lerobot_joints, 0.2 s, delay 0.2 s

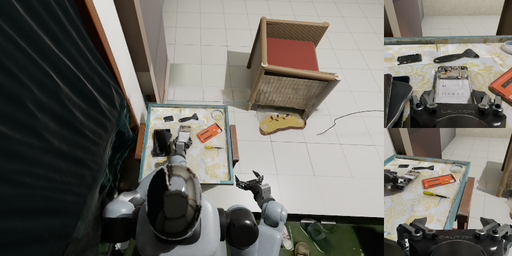R joints -108 81 73 136 13 -34 -47, 295 -315 169, 78 23 -58, 27 -96 -2, 101. L joints 42 -74 20 -89 -45 20 -47, 582 20 20, 85 -7 -53, -8 -100 0, 75. Camera -92 -42 1332, 49 1 -87, 2 -100 0
{"right_j1.pos": -107.6, "right_j2.pos": 81.5, "right_j3.pos": 72.8, "right_j4.pos": 136.3, "right_j5.pos": 12.6, "right_j6.pos": -34.2, "right_j7.pos": -47.1, "right_grip.pos": 100, "left_j1.pos": 42.3, "left_j2.pos": -74.0, "left_j3.pos": 20.2, "left_j4.pos": -89.2, "left_j5.pos": -44.8, "left_j6.pos": 19.6, "left_j7.pos": -46.8, "left_grip.pos": 74}

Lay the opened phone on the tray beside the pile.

{"right_j1.pos": -107.6, "right_j2.pos": 81.5, "right_j3.pos": 72.8, "right_j4.pos": 136.3, "right_j5.pos": 12.6, "right_j6.pos": -34.2, "right_j7.pos": -47.1, "right_grip.pos": 100, "left_j1.pos": 40.9, "left_j2.pos": -73.4, "left_j3.pos": 22.7, "left_j4.pos": -87.9, "left_j5.pos": -46.5, "left_j6.pos": 17.5, "left_j7.pos": -48.2, "left_grip.pos": 100}
